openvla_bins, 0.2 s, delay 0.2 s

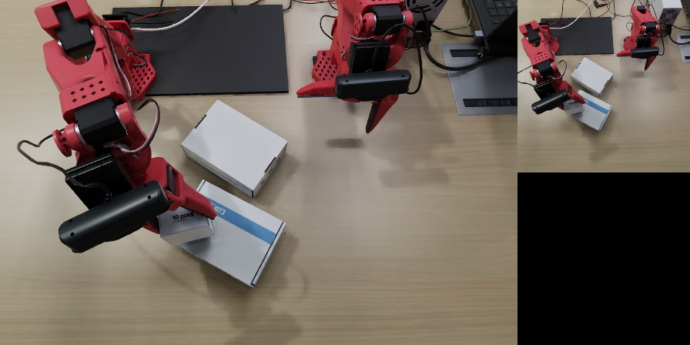R -102 60 408, 15 64 75, -97 23 0, 58. L 152 -71 527, 4 69 72, 100 -1 -4, 116. Camera 514, 1 -34 -94

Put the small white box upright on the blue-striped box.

135 128 129 127 126 122 116 128 128 128 128 128 128 255
